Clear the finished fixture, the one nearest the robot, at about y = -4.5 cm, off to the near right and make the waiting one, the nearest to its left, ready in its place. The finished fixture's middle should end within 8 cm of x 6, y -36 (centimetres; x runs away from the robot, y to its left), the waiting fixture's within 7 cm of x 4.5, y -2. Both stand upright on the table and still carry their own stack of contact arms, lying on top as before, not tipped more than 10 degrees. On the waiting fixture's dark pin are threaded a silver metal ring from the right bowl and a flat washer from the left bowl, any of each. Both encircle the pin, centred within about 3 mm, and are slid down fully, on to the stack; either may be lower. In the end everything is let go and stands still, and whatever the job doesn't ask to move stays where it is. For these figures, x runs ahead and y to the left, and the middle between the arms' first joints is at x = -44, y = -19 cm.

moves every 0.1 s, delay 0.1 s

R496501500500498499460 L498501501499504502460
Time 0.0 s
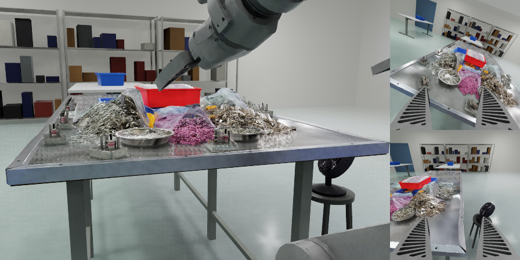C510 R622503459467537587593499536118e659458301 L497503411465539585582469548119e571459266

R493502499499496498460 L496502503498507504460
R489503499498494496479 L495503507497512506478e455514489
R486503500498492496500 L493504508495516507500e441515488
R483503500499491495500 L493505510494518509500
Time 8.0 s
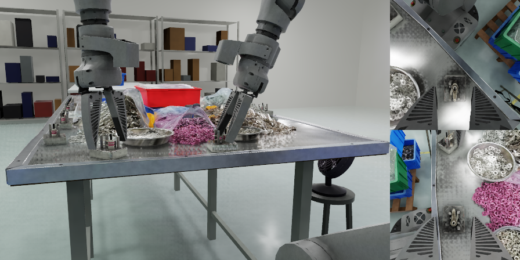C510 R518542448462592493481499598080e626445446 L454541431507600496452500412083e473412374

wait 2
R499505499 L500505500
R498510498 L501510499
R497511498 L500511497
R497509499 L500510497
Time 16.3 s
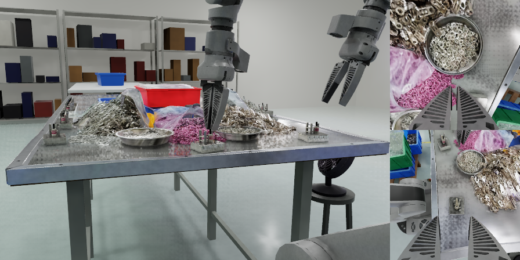C510 R595523477463592493481499598068e690430432 L513540470489599491560499420011e514411407

L501501501
L499500500
hold
hold
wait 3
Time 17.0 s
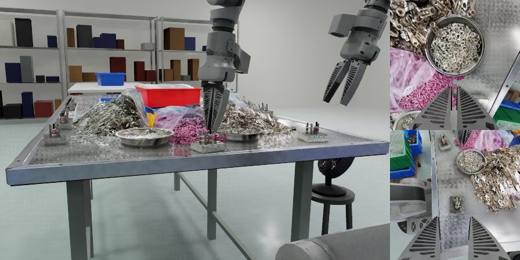C510 R595523477463592493481500598068e691430432 L513540470489599491559500420011e516412408

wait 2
L503500506503500497500
L506500512505499494500
L509500517507497490500
L512500520509496488500
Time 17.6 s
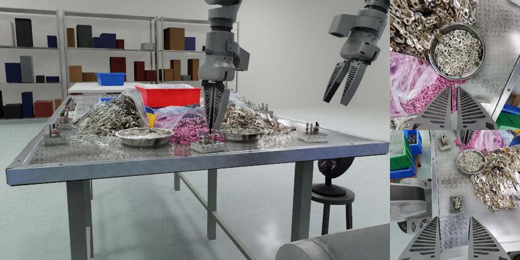C510 R596523477463592493481500598068e691430432 L516539475496600498560500420011e511412406

L511500521510496487500
L510501519509497488500
L505502512506497492500
L505502509505498494500
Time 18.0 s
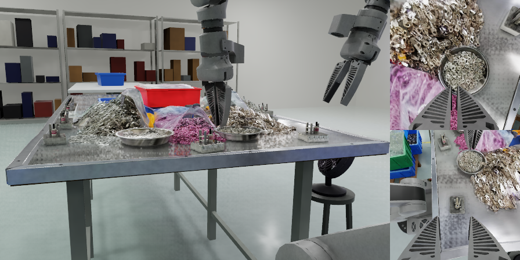C510 R596523477463592493481500598068e691430432 L520539483511599510563500422011e502413402

L507501510505498493500
L506501510504498493500
L504501508504498495500
L502501506503498497500
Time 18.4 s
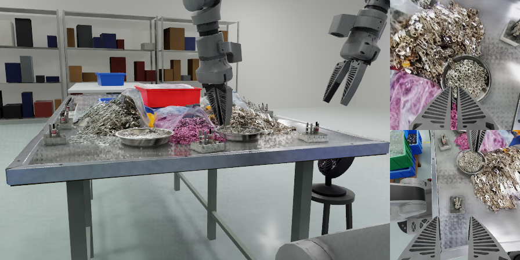C510 R596523477463592493481500598068e691430432 L523539487519597517564500423011e498415400

L502502503502499497500
L503503504501499497500
L502504504501499497500
L503504504502499497500
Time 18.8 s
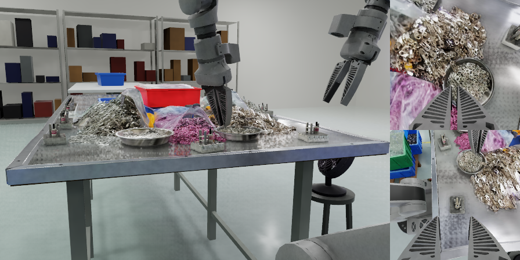C510 R596523477463592493481500598068e691430432 L523540489522596519565500424011e496417399

L504503504502499498500
L502503503
L502501501
hold
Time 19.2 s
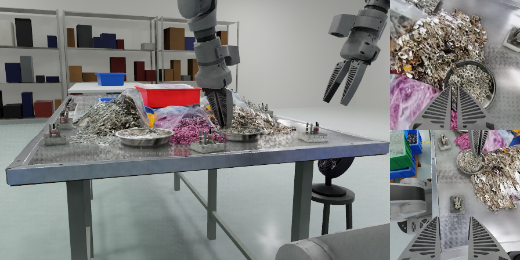C510 R596523477463592493481500598068e691430432 L524541489523595520565500424011e496418399

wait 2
L501500502
L502501503
L502501503
L502501501
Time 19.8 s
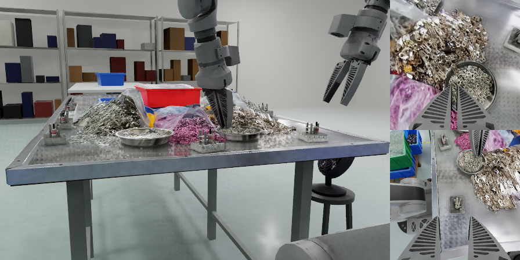C510 R596523477463592493481500598069e691430432 L525541490523595521565500424011e496418399

hold
L501501500
L501502500
L500502501
hold
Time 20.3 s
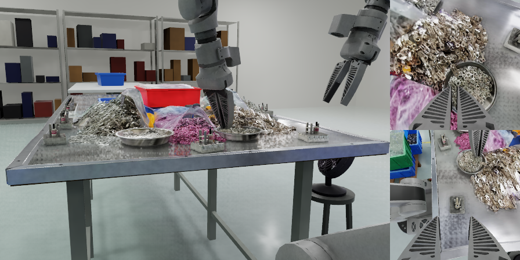C510 R596523477463592493481500598069e691430432 L525541490524595521565500424011e496419399

L500501500
L500502500
L500502500
hold
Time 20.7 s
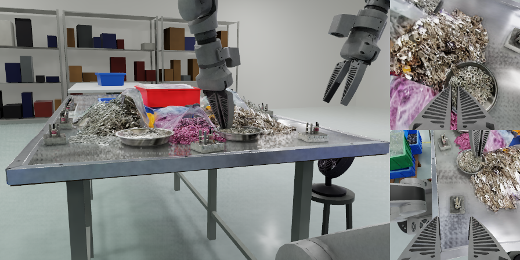C510 R596523477463592493481500598069e691430432 L525542490524595521565500424011e497419399

L500502500
L500502500
hold
L500500500
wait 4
L500501500
hold
L500502500
L500502500
L499503499
L499503499
L499502499
L499502499
L499502499
L499502499
L499503499
L499502499
L499502499
L499503498500500500495
L499503498500500500495
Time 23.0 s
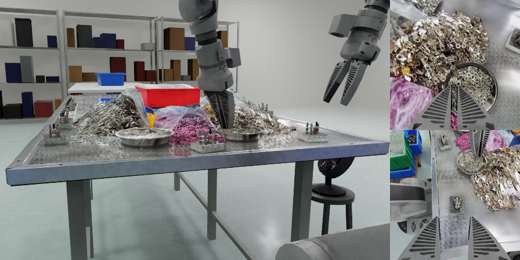C510 R596523477463592493481500598069e691430432 L526542491524595521565500424008e497419400

L498503499500500500495
L497502500
L497501499
L497501499
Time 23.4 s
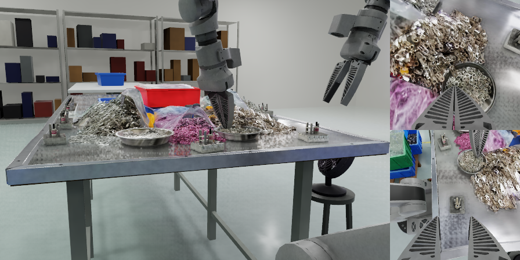C510 R596523477463592493481500598069e691430432 L526542490525595521565500424000e497419399

L498501500
L498501500
L498500500
L498499500
L498495500
L498492500
L500482500
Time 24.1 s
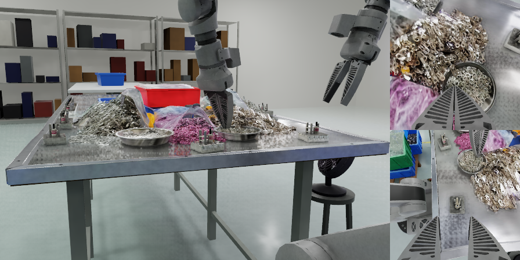C510 R596523477463592493481500598069e691430432 L525541490524595521565500424000e496418399

L501474500
L501481500
L501491501
L502497499
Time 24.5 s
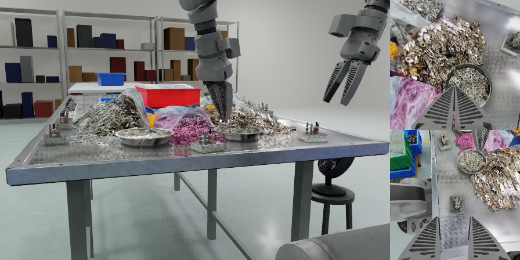C510 R596523477463592493481500598069e691430432 L524536490523595521565501424000e495415398

L503497499
L503498500
L502498500
L502498500
L501498500
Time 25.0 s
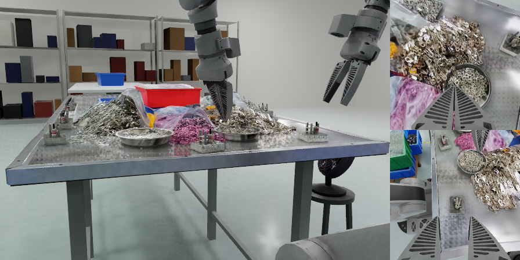C510 R596523477463592493481500598069e691430432 L525535490524595521565500424000e495415398

hold
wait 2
L497501495497500503512
L494503489495501506512
L489504485493502510509
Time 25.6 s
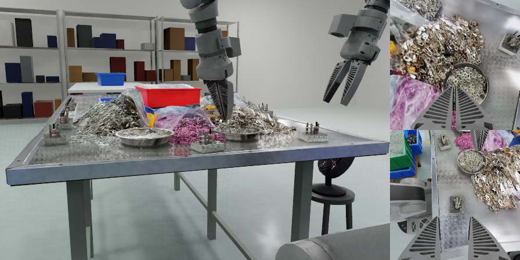C510 R596523477463592493481500598069e691430432 L524536488521596517565499424010e498414400

L486505481491503512500
L486504481491503513500
L488503483492503512500
L492501490495502508500
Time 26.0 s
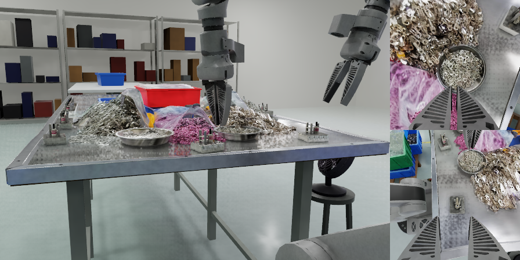C510 R596523477463592493481500598069e691430432 L519538479505600503562500422011e505412404

L493501493496502506500
L491502491495502507500
L493502491496502507500
L495501494497501505500
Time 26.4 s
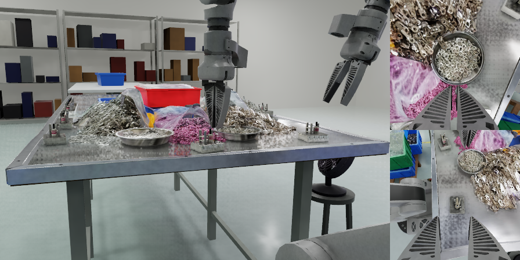C510 R596523477463592493481500598069e691430432 L516539475497600497561500421011e511412406

L495501496498501504500
L495500497498501503500
L495500496498501503500
L494501498498501504500
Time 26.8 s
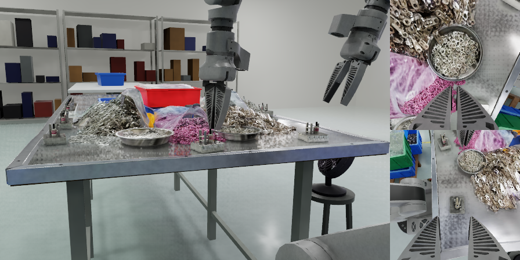C510 R596523477463592493481500598069e691430432 L515540472493600494560499420011e515412407

L495501497498501504500
L496501497499501503500
L496501498
L496501499
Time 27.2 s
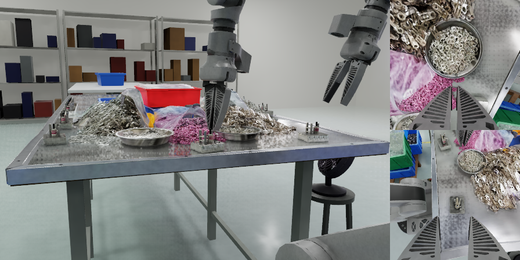C510 R596523477463592493481500598069e691430432 L515540471490599491559499420011e517412408

L495500501
L496500501e504501501
L497500501
L499499503
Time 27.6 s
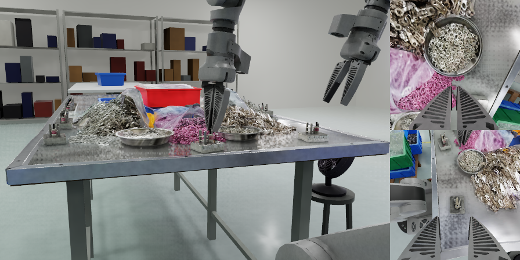C510 R596523477463592493481500598069e691430432 L513540470489599491559500420011e517412408

hold
hold
hold
hold
hold
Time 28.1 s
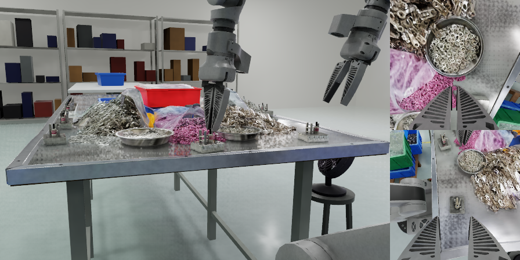C510 R596523477463592493481500598069e691430432 L513540471489599492559500419011e517411408

hold
hold
L508501503503499498500e491498497
L515501506507499495500e478496492
L522501505510498492500
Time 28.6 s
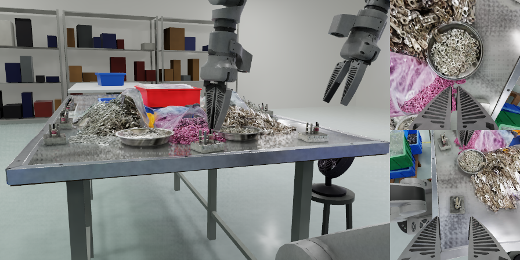C510 R596523477463592493481500598069e691430432 L517540473492600497559502419011e512411406

L525501506512498491500
L525504505513498490500
L524506503512498490500
L513506498507498494500
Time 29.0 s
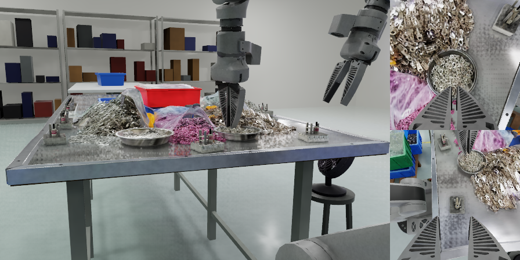C510 R596523477463592493481500598069e691430432 L529539478506598517562510422011e498412399

L512505498506499495500
L515503502507499494500
L515504501506499494500
L512504500504499496500
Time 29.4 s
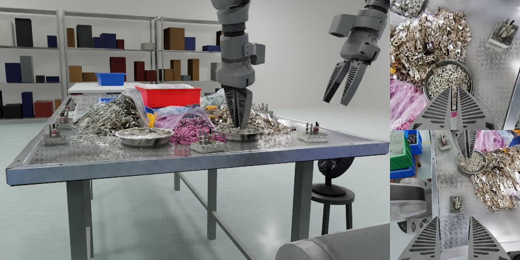C510 R596523477463592493481500598069e691430432 L534540479513596527564513424011e489417394

L509503499503500497500
L507504499503500497500
L505504499502500498500
L505505499501500498500
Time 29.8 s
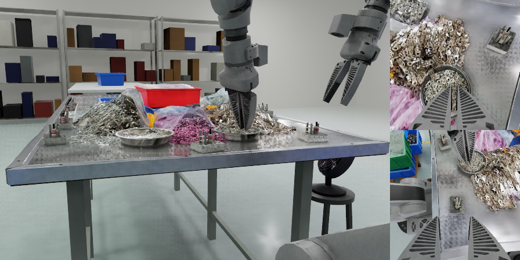C510 R596523477463592493481500598069e691430432 L537541480516594531565514425011e487420391

L506504500502500498500
L505504500
L505504499501499498500
L504503500
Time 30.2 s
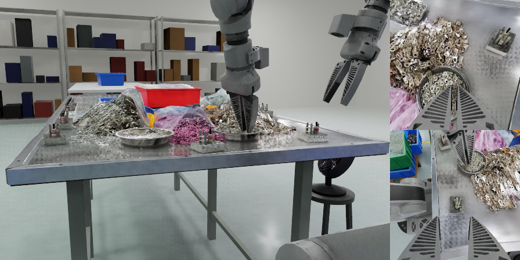C510 R596523477463592493481500598069e691430432 L539542480518593533565514426011e486421391

L502502499
hold
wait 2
L497494501
L493486503499500499500
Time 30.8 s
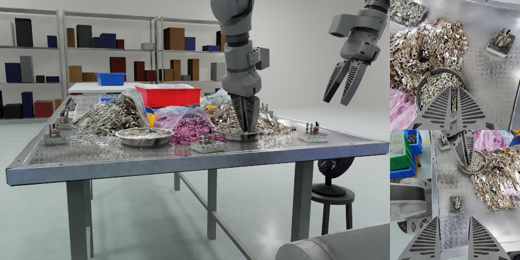C510 R596523477463592493481500598069e691430432 L539542480518593533566513426011e486421391

L486488507497501499500
L479495511497500499500
L482498512498500499500
L486498509498500499500
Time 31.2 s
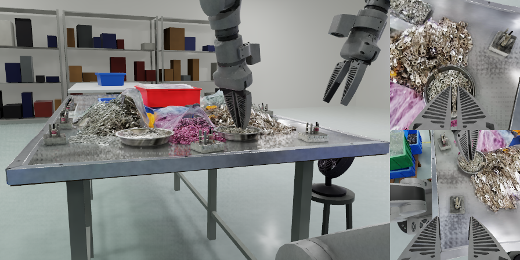C510 R596523477463592493481500598069e691430432 L533540483521594529566508425011e486419391

L491498506
L493500505499500500500
L494502504
L494502504
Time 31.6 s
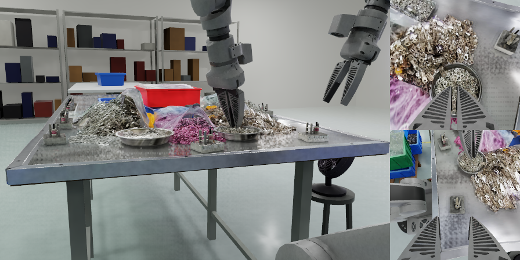C510 R596523477463592493481500598069e691430432 L530540485522594527566506425011e488418393

L495502503499501500500
L494503503
L494502504
L495502503499500500500
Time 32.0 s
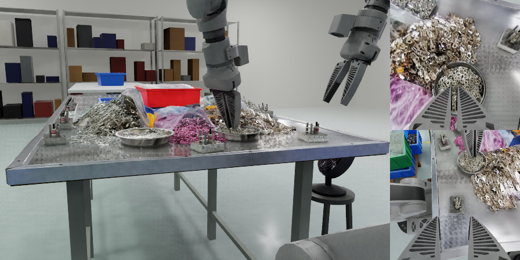C510 R596523477463592493481500598069e691430432 L528541486522594526566505425011e489418394

L497501501
hold
hold
hold
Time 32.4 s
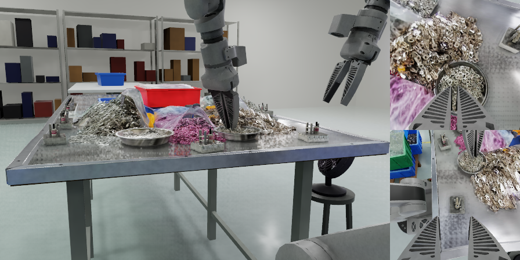C510 R596523477463592493481500598069e691430432 L528541486522594525566504425011e490418394

L499501501
L499501502
hold
L500502500
L500502500
